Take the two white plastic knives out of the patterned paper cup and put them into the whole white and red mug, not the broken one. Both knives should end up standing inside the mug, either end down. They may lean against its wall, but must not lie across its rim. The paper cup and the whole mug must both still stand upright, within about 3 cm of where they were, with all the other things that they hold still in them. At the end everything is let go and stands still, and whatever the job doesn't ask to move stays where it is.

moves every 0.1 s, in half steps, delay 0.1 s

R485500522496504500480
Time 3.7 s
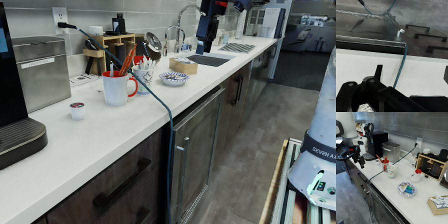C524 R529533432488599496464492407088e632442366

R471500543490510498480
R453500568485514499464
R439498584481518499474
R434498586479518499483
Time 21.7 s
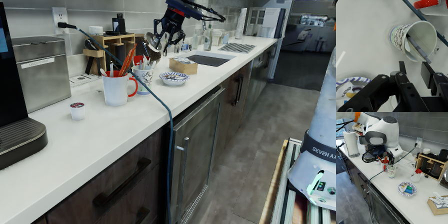C524 R493537484463592491408462493030e587443397

hold
hold
hold
hold
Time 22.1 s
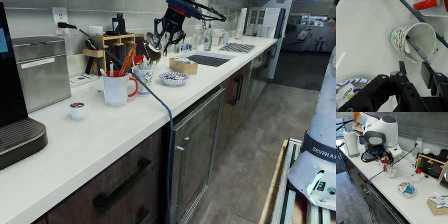C524 R493537483463592491408462494030e588443397

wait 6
R494514500498502499500
R487528495496506499500
R481542493494508498500
R478550490494508500500
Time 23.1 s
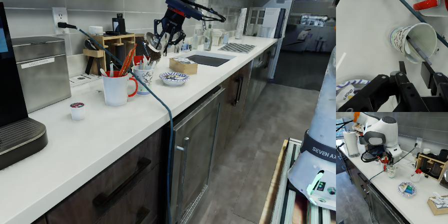C524 R493538482463592491407462496030e587443397

R478546492496506500500
R479540492
R483524494
R486512497
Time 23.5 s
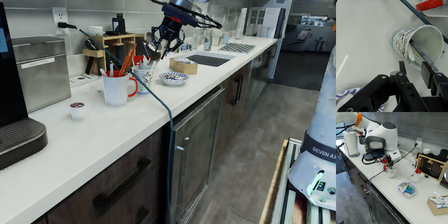C524 R491544481464593490407464498030e584444398

R490504498
R490502498
R492502499
R492502499
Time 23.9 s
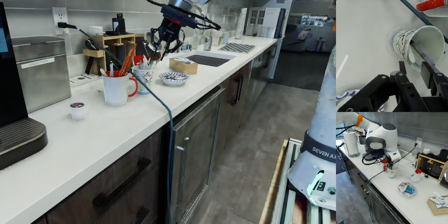C524 R491545481464593490407464499030e584444398

R491510497
R489518496
R489526494
R489532494
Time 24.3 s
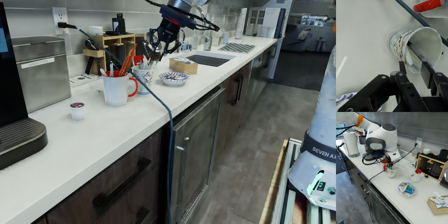C524 R489546480463592490407463500030e583444398

R489532494
R491530495
R495520496
R496510499
